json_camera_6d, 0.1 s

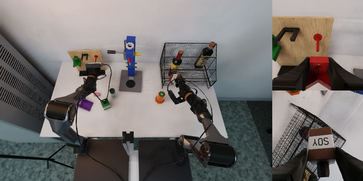R 256 -44 885, -20 -55 81, -54 -62 -56, 50. L -267 -157 955, -6 -65 76, 100 -3 5, 30. Camera 965, 2 -46 -89
{"right": {"position": [0.256, -0.044, 0.885], "rotation": [-0.815, 0.552, 0.176, -0.544, -0.624, -0.561], "gripper": 0.050}, "left": {"position": [-0.267, -0.157, 0.955], "rotation": [0.007, -0.757, -0.653, 0.998, -0.033, 0.049], "gripper": 0.030}}

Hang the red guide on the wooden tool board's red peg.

{"right": {"position": [0.283, -0.021, 0.898], "rotation": [-0.799, 0.545, 0.254, -0.597, -0.670, -0.441], "gripper": 0.040}, "left": {"position": [-0.267, -0.157, 0.955], "rotation": [0.008, -0.757, -0.654, 0.998, -0.033, 0.050], "gripper": 0.016}}
